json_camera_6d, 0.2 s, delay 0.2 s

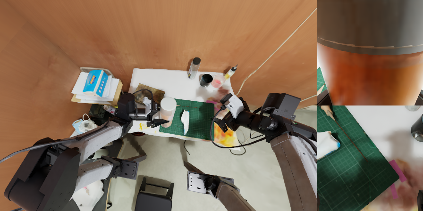R 280 26 499, -32 -22 92, 70 -71 7, 97. L 34 44 522, 99 3 13, 4 86 -50, 62. Camera 643, -7 -36 -93
{"right": {"position": [0.280, 0.026, 0.499], "rotation": [-0.642, -0.664, -0.384, 0.696, -0.715, 0.074], "gripper": 0.097}, "left": {"position": [0.034, 0.044, 0.522], "rotation": [0.124, -0.502, -0.856, 0.038, 0.864, -0.502], "gripper": 0.062}}

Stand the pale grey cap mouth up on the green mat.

{"right": {"position": [0.224, 0.016, 0.499], "rotation": [-0.802, -0.116, -0.586, 0.362, -0.874, -0.323], "gripper": 0.098}, "left": {"position": [0.024, 0.051, 0.521], "rotation": [0.374, -0.857, -0.354, 0.177, 0.440, -0.880], "gripper": 0.021}}
